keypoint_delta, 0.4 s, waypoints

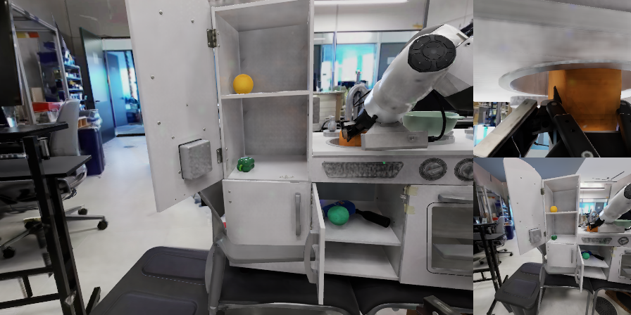R 336 158 743, 4 58 82, -100 0 4, 42. Camera 173, -2 25 97, 100 6 0

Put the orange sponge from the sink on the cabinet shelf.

R492425480470501501549501499
